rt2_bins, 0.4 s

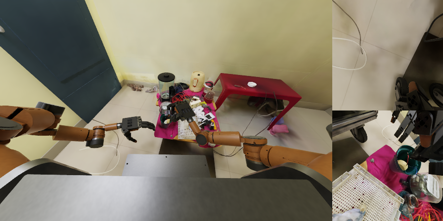R 599 -25 207, 11 63 -77, -99 9 -7, 23, tips -92 -79 143, -105 -124 145, -59 -112 139, -37 -90 43, -19 -109 34. L 468 227 59, -31 -14 -94, 77 -61 -16, 148, tips -94 49 166, -180 205 118, -156 228 114, -37 90 39, -18 109 34. Base. Camera 97 -2 799, 67 1 -74, 2 -100 0

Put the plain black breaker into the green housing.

0 131 151 123 132 130 126 220 128 128 128 128 128 128 128 128 128 128 128 128 128 128 128 128 128 128 128 128 128 5 128 128 128 128 128 128 128 128 128 128 128 128 128 128 128 128 128 128
